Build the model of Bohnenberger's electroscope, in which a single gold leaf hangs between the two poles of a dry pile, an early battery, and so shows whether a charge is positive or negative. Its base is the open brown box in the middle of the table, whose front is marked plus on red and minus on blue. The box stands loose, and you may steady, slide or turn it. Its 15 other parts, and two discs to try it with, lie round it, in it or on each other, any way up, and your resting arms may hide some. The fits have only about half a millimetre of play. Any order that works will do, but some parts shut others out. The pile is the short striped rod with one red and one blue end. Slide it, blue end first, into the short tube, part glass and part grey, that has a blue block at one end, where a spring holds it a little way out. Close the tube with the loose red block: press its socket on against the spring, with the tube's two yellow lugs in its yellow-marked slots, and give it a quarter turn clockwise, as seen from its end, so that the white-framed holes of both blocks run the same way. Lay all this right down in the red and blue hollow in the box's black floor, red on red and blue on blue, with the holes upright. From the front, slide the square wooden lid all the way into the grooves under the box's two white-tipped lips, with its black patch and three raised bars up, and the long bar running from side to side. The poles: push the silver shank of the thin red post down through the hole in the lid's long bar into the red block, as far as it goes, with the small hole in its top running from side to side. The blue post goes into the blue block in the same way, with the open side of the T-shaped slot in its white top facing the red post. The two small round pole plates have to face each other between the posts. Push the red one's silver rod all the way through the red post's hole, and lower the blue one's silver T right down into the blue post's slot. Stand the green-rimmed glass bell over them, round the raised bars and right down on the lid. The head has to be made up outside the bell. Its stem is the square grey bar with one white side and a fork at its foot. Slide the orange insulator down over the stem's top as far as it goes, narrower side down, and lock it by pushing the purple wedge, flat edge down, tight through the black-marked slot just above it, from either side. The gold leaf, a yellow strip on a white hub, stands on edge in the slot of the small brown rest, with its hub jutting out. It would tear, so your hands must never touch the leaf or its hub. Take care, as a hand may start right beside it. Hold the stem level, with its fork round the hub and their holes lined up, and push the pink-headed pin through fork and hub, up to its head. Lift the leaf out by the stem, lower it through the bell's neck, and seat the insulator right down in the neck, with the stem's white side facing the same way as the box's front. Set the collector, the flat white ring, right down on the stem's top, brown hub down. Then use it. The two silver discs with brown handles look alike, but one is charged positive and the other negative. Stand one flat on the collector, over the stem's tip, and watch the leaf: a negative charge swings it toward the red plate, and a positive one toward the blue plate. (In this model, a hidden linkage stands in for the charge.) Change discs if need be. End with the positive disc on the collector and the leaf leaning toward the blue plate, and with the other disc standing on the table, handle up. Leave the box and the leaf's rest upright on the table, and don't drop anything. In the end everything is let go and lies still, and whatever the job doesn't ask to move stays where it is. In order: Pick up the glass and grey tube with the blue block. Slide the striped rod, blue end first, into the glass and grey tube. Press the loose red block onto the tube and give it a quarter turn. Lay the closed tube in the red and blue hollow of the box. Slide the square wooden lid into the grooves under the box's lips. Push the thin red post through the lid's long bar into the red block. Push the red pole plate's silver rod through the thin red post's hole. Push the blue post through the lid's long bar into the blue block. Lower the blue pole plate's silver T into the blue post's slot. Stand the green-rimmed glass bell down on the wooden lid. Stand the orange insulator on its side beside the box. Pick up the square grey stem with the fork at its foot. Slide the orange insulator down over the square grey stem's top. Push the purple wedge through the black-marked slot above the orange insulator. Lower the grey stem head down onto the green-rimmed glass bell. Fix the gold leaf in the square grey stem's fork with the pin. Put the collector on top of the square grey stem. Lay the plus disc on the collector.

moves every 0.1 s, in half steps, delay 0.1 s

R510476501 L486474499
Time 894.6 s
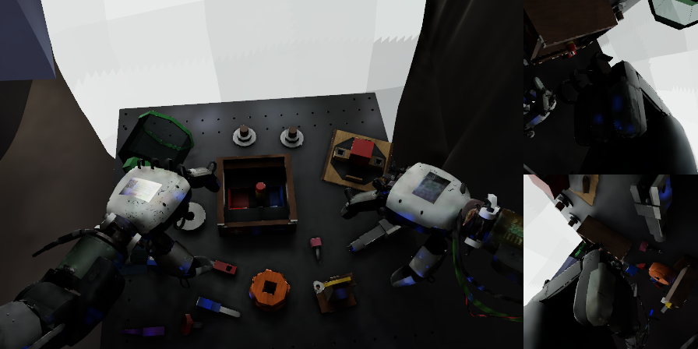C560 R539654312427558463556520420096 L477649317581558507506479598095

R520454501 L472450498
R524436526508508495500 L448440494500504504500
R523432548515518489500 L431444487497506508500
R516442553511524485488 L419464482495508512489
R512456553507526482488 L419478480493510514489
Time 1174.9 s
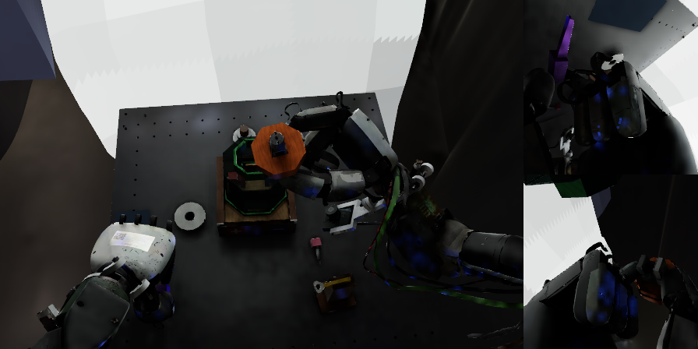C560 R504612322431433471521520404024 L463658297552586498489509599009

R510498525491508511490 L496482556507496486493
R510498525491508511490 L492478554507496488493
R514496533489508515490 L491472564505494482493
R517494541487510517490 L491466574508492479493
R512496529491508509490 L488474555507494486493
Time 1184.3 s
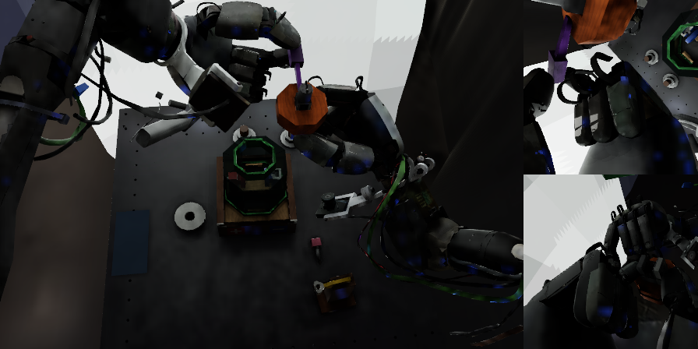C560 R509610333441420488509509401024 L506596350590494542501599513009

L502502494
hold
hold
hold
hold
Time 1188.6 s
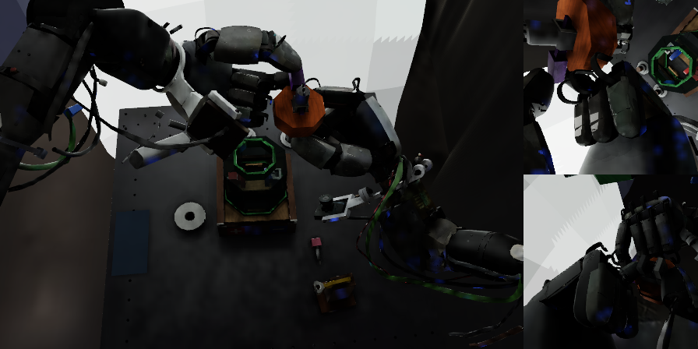C560 R509611332441420487510509401024 L506597343590493543503599510009

L507502488
L507502488
L507502488
L507502488
L507502488
L507502490
L505502492
L505504492
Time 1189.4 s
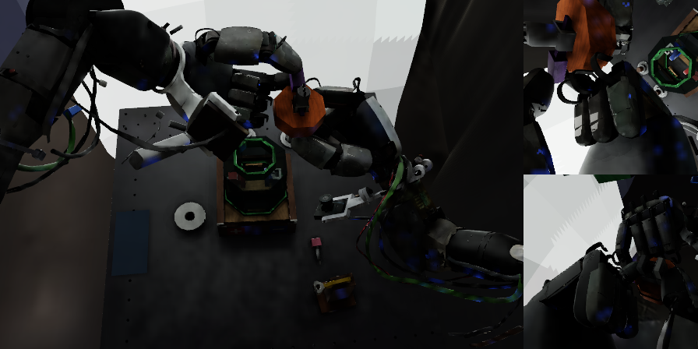C560 R509610332441420487510509401024 L506597342590493542503599510009

L505504492
L505504492
L505504492
L505504492
L505502492
L505502492
L504502494
L502502494
L502502494
L504502494
L504502494
L502502494
L502502494
L502502494
L502502494
L505502490
L505502488
L505502484
L505502482
L505502484
L505502486
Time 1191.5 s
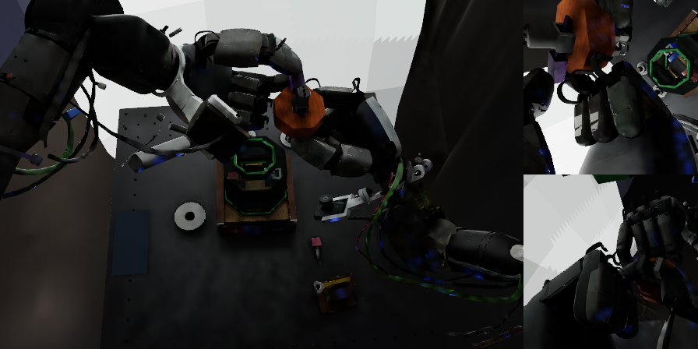C560 R508610332441420486510510401024 L506597341590493543503599511009

L507502486
L507502486
L507502486
L507502488
L507502488
L507502488
L507502484
L505502482
L505502480
L508502479
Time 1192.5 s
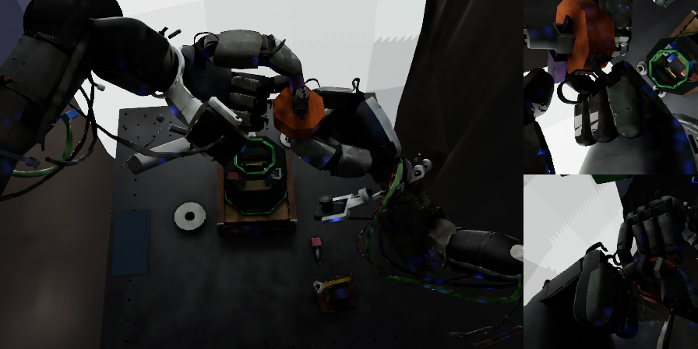C560 R508610332441420486511510401024 L506597341590492544503599511009

R502500504 L508502479
R502500504 L508504477498506500494
R504500506 L510504479498506500494
R504500506 L509504481496506500494
R503502508 L509504483496506502494
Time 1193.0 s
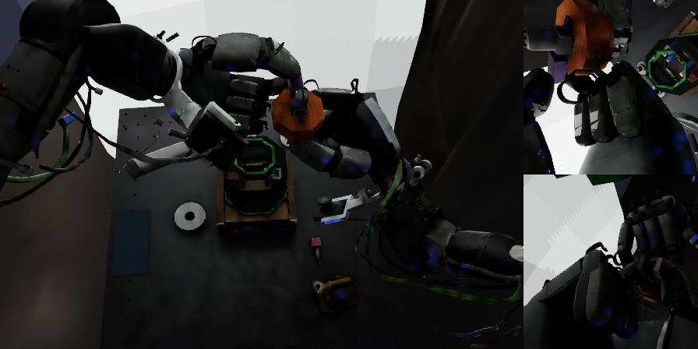C560 R508610331441420485511510401024 L506597340589492544503599512009

R503500508 L509504483496506502494
R503500508 L509504483496506502494
R503502508 L509504483496506500494
R503500508 L509504483496506500494
R505500508 L509504483496506500494
R505500508 L511504483496506502494
R503500508 L511504483496506502494
R503500508 L511502491496506500494
R505500508 L508502497496506500494
R505500508 L508502503496506500494
R504500506 L508500507
R504500504 L505500510
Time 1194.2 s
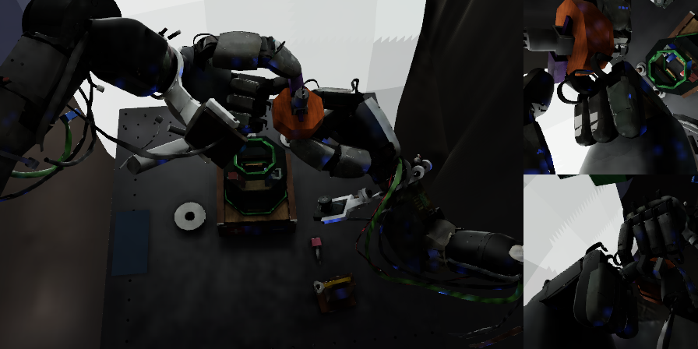C560 R508610332441420486510510401024 L506597341590492542503599511009

L503498514
L501498510498500500514
L500498506500498500510
R498498496 L498498504500498500507
R495500492 L495496510
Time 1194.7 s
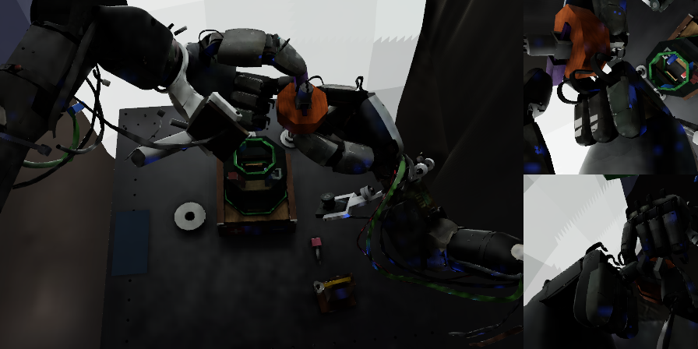C560 R510611334441420488508508401024 L507597341591494540503600508011

R493500491 L495496510
R493500491 L495496510
R493500491 L495498510502496500519
R493500491 L493498510502496500519
R493500491 L495498508502496500515
